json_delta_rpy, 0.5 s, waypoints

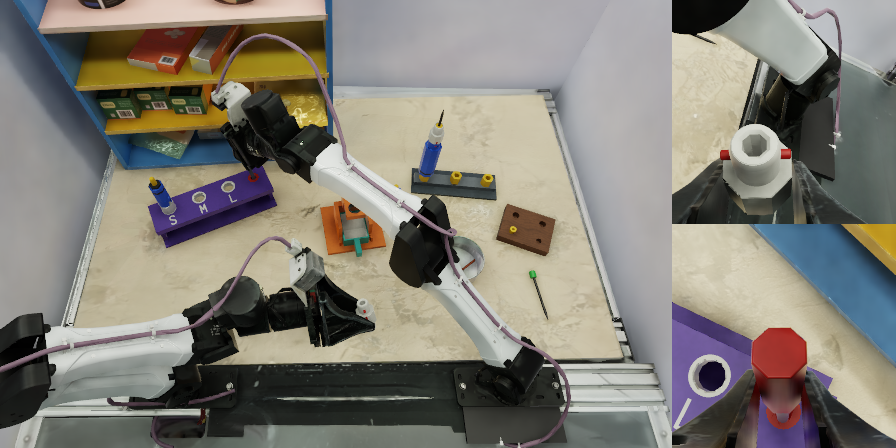R 445 214 165, 55 66 -52, 77 -64 1, 19. L 75 -27 218, 14 -99 4, -90 -11 43, 28. Camera -165 22 949, 49 0 -87, -1 -100 0

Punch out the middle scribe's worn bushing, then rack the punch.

{"right": {"position": {"x": -2.0, "y": -6.0, "z": 8.0}, "rotation": {"roll": 0.5, "pitch": -0.8, "yaw": -0.3}, "grip": 0.00}, "left": {"position": {"x": 0.2, "y": 0.0, "z": 0.4}, "rotation": {"roll": -0.3, "pitch": 0.0, "yaw": 0.0}, "grip": 0.00}}
